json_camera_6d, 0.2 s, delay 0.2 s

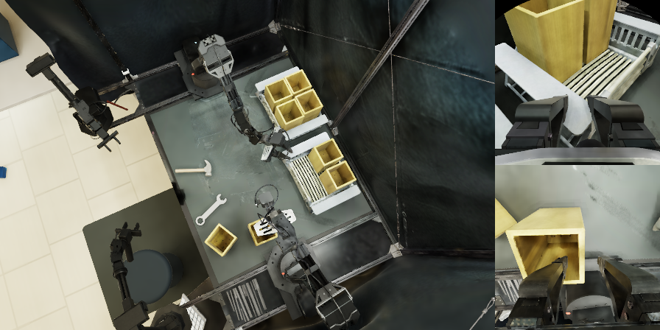R 99 237 1267, 0 24 97, 92 -37 9, 39. L 177 -44 1381, 83 45 34, -39 89 -23, 20. Camera 1426, 0 -24 -97
{"right": {"position": [0.099, 0.237, 1.267], "rotation": [-0.384, -0.897, 0.220, 0.923, -0.374, 0.089], "gripper": 0.039}, "left": {"position": [0.177, -0.044, 1.381], "rotation": [0.404, -0.058, -0.913, -0.388, 0.893, -0.228], "gripper": 0.020}}

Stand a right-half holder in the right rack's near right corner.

{"right": {"position": [0.099, 0.246, 1.304], "rotation": [-0.383, -0.898, 0.219, 0.924, -0.373, 0.087], "gripper": 0.040}, "left": {"position": [0.174, -0.045, 1.395], "rotation": [0.427, -0.040, -0.903, -0.386, 0.895, -0.223], "gripper": 0.020}}
